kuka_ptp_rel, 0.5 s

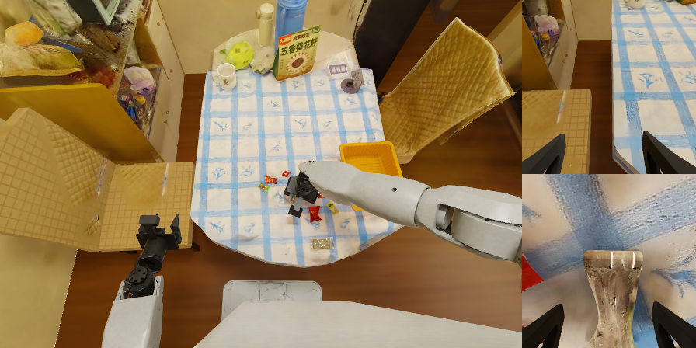R joints -42 -27 91 67 46 13 53, 475 -87 25, 0 0 -100, 35 94 0, 69. L joints -40 7 11 -108 10 7 8, 348 344 188, 89 0 -47, 0 -100 0, 61. Torso joints -89. Base. Head 0 66. Camera 161 59 959, 40 0 -92, 0 -100 0

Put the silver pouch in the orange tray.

R: PTP_REL {A1 1.77, A2 0.90, A3 -2.28, A4 -1.94, A5 2.13, A6 1.62, A7 -0.15}
R: GRIP(63.0)
L: GRIP(61.0)
